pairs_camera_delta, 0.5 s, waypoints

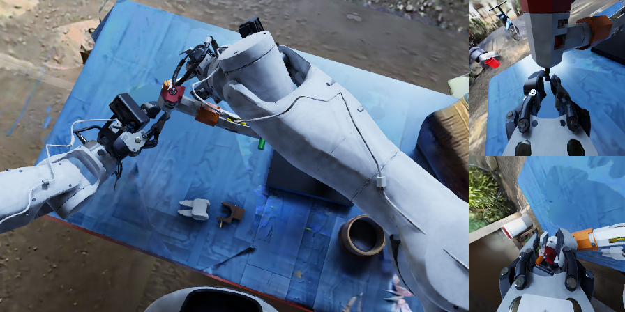R -73 -154 716, -42 -21 88, 48 78 41, 35. L -153 -93 793, 65 -60 45, 67 74 3, 9. Camera 857, 0 -31 -95

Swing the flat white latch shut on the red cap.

R: position x=+7 y=+7 z=-4 rotation rx=-5.5 ry=+1.9 rz=+6.3 grip=-1 | L: position x=+0 y=+0 z=+0 grip=-9
